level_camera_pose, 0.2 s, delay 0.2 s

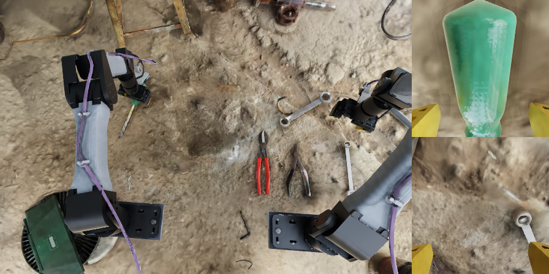R 471 755 273, 4 100 5, 87 -1 -50, 76. L -333 855 428, -12 99 2, 94 12 -33, 68. Camera 876, -4 96 28, 100 4 0
R618689318504600505587499450076 L417714357488599502594512467068

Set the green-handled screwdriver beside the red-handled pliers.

R604690338499600499558499419077 L416713358487599503594513467067
